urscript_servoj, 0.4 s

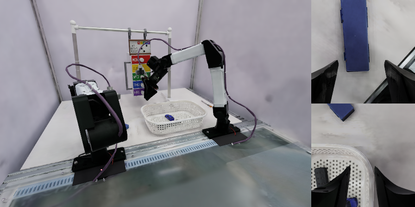R joints 39 104 84 -38 -39 -37, 278 30 146, -7 74 -66, 99 0 -11, 38. L joints 12 31 27 -62 37 55, 130 253 79, 43 -52 -73, -77 -64 0, 74. Camera -499 243 456, 86 -30 -40, -33 -94 0
servoj([0.6744, 1.8164, 1.4676, -0.6715, -0.6784, -0.6516]) # right
rq_move(147) # right
servoj([0.2074, 0.5488, 0.4699, -1.0791, 0.6438, 0.9538]) # left
rq_move(43) # left

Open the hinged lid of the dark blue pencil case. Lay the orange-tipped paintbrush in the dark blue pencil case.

servoj([0.5534, 1.6028, 1.2812, -0.6639, -0.5630, -0.5551]) # right
servoj([0.2126, 0.5749, 0.4684, -1.0243, 0.6062, 0.8855]) # left
rq_move(42) # left
